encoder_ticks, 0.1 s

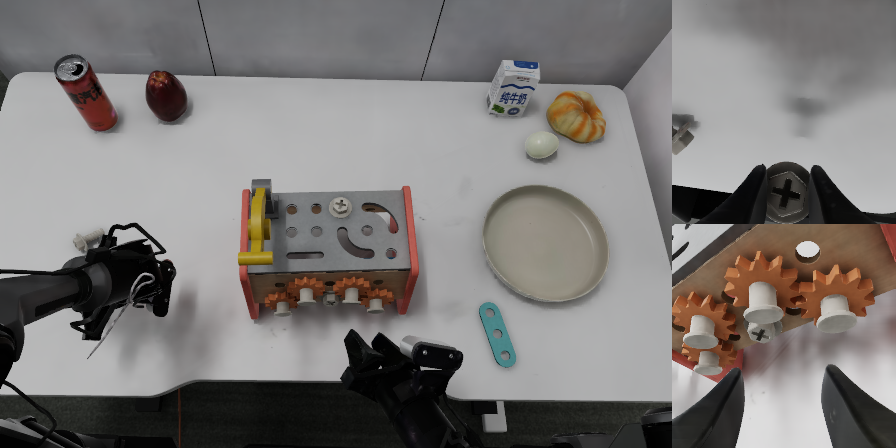R joints 95 92 -18 78 -53 17, 159 -62 116, 77 42 -48, 6 -80 -60, 39. L joints -23 96 -34 48 52 27, 229 350 60, 10 59 -80, -99 0 -13, 20. Camera -2 -5 851, 41 -1 -91, 3 -100 3
3124,3090,1838,2939,1440,2246,39,1786,3135,1666,2598,2637,2359,20

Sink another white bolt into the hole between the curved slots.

3124,3090,1838,2939,1440,2246,38,1664,3032,1697,2511,2674,2383,0
